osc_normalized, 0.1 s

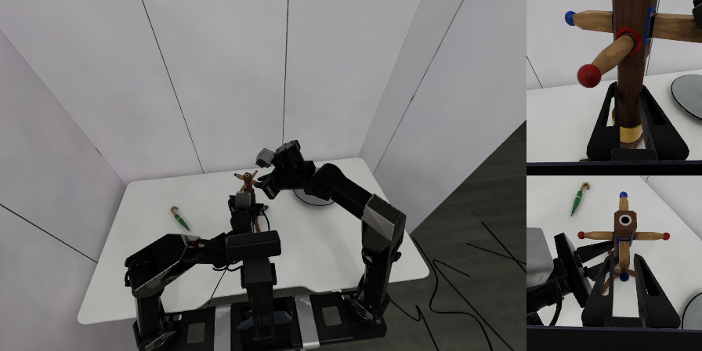R 319 -28 280, 49 66 -57, 81 -59 1, 23. L 341 8 207, 99 -17 -1, -17 -99 2, 21. Camera -122 -13 809, 66 -4 -75, -10 -99 -3

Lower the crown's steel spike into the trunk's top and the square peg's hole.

[-0.030, -0.050, 0.033, 0.000, 0.000, 0.000, 0.51, 0.000, 0.000, 0.000, 0.000, 0.000, 0.000, 1.00]
